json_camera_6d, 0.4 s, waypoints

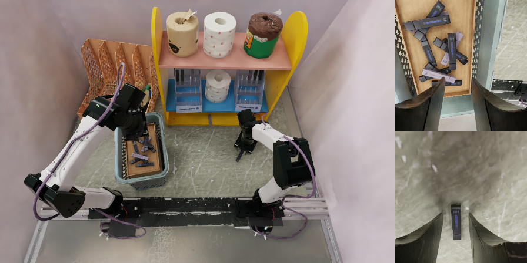R 217 91 1039, 12 29 95, 87 44 -24, 34. L -208 17 797, 6 13 99, 97 -22 -3, 36. Camera 951, 3 -51 -86
{"right": {"position": [0.217, 0.091, 1.039], "rotation": [0.486, -0.851, 0.198, 0.866, 0.439, -0.239], "gripper": 0.034}, "left": {"position": [-0.208, 0.017, 0.797], "rotation": [-0.218, -0.965, 0.143, 0.974, -0.224, -0.032], "gripper": 0.036}}

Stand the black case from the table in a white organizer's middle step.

{"right": {"position": [0.218, 0.092, 1.041], "rotation": [0.485, -0.850, 0.204, 0.866, 0.435, -0.246], "gripper": 0.035}, "left": {"position": [-0.208, 0.018, 0.797], "rotation": [-0.218, -0.965, 0.143, 0.974, -0.224, -0.032], "gripper": 0.035}}
